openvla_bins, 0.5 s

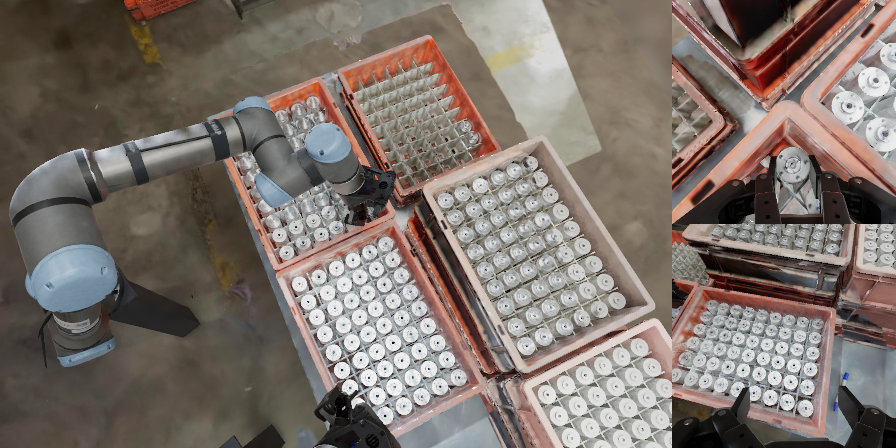R 60 319 786, 39 -7 92, 63 74 -21, 88. L 80 -27 1126, 32 40 86, -35 89 -29, 34. Camera 1265, 0 -30 -95

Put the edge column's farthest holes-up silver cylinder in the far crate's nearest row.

128 128 128 128 128 128 255 128 110 73 128 128 128 0
